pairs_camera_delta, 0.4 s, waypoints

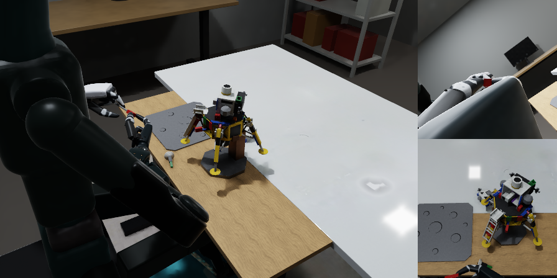R -236 -80 1073, -34 -84 43, 62 14 77, 11, tips -31 66 212, -23 95 206, -28 67 143, -46 80 131, -69 90 130. L -291 -91 1136, 82 57 -5, 57 -82 -4, 27, tips 7 71 218, 1 117 214, 16 74 153, 34 84 140, 58 94 142. Camera 747, -1 -81 -58

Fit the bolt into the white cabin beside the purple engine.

R: position x=+59 y=+10 z=-47 rotation rx=+5.8 ry=+11.6 rz=+4.0 grip=-11 index index_x=+0 index_y=+0 index_z=+0 middle middle_x=+0 middle_y=+0 middle_z=+0 | L: position x=-4 y=-6 z=+4 rotation rx=+0.5 ry=-0.4 rz=+0.2 grip=+7 thumb thumb_x=+0 thumb_y=+1 thumb_z=+0 index index_x=+0 index_y=+0 index_z=+0
